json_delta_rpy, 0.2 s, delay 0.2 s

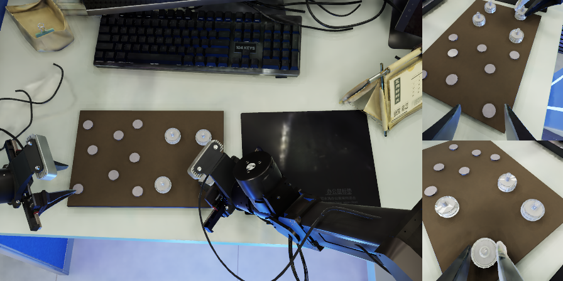R 292 26 33, 44 65 -63, 83 -56 0, 29. L 275 287 62, 34 -71 -62, -90 -43 1, 49. Camera 23 -9 861, 38 4 -92, 3 -100 -3

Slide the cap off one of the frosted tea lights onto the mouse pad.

{"right": {"position": {"x": -0.8, "y": -26.7, "z": -1.8}, "rotation": {"roll": -0.1, "pitch": 0.1, "yaw": -0.1}, "grip": 0.23}, "left": {"grip": 0.54}}
